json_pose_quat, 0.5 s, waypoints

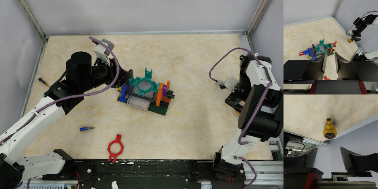R 225 -454 103, -22 -22 -95, 70 -72 1, 86. L 290 48 292, 63 -72 -29, -62 -70 36, 29. Camera -167 -35 953, 49 4 -87, 1 -100 -4
{"right": {"position": [0.225, -0.454, 0.103], "rotation": [0.063, 0.915, 0.371, -0.147], "gripper": 0.086}, "left": {"position": [0.290, 0.048, 0.292], "rotation": [0.344, 0.783, -0.184, 0.485], "gripper": 0.029}}

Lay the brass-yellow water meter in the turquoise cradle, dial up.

{"right": {"position": [0.235, -0.449, 0.096], "rotation": [0.052, 0.912, 0.389, -0.123]}}
